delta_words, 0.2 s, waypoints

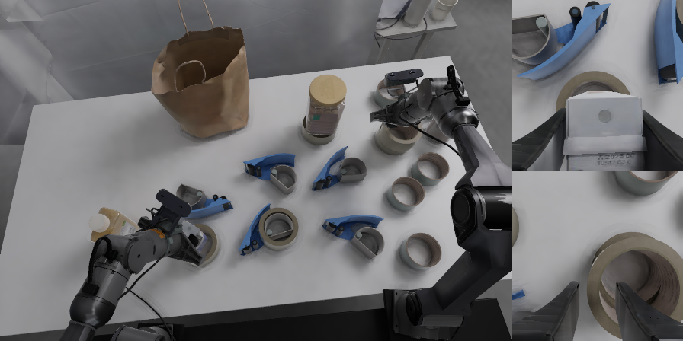R 312 739 472, -3 94 34, 100 0 10, 27. L -195 721 175, 23 91 35, 85 -1 -53, 44. Camera 871, -5 91 42, 100 6 0

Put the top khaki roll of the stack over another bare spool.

R left 2 down 4 near 6 tipaway 0 open 1 L left 19 up 6 near 12 tipaway 1 ccw 4 tipleft 1 close 7
